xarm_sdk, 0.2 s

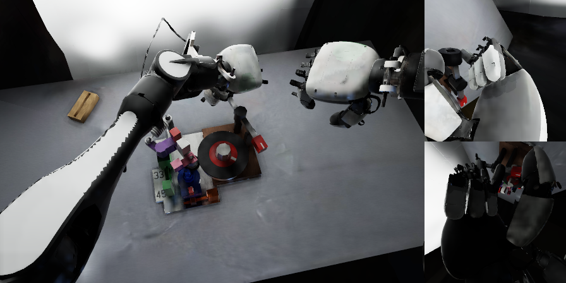R 463 -233 195, -24 25 -94, -72 -70 0, 34, tips 43 103 69, 46 44 74, 27 74 4, 40 74 -9, 51 73 -27. L 596 -74 106, -19 -4 -98, 29 -96 -1, 27, tips 35 -99 70, 35 -46 71, 12 -75 5, 24 -77 -10, 38 -77 -26. Camera 224 18 640, 42 -7 -90, -16 -99 0
right.set_servo_cartesian([462.6, -232.8, 195.1, -179.7, 20.4, -45.7])
right.set_gripper_position(303)
right.move_thumb(43.0, 103.5, 69.2)
right.move_index(45.6, 44.1, 74.3)
right.move_middle(26.8, 74.3, 4.5)
right.move_ring(40.2, 74.3, -9.0)
right.move_little(51.4, 72.9, -27.0)
left.set_servo_cartesian([595.7, -73.8, 105.8, -179.2, 11.0, 16.9])
left.set_gripper_position(244)
left.move_thumb(35.1, -99.4, 69.6)
left.move_index(35.0, -45.5, 70.7)
left.move_middle(12.3, -74.6, 4.9)
left.move_ring(24.2, -76.5, -9.6)
left.move_little(38.1, -77.5, -25.8)

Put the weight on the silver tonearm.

right.set_servo_cartesian([462.7, -233.0, 195.0, -179.7, 20.3, -45.7])
right.set_gripper_position(353)
right.move_thumb(43.0, 102.9, 69.1)
right.move_index(45.6, 45.0, 74.0)
left.set_servo_cartesian([594.7, -74.1, 104.6, -179.6, 10.0, 17.8])
left.set_gripper_position(0)
left.move_thumb(35.1, -99.5, 69.6)
left.move_index(35.0, -45.6, 70.7)
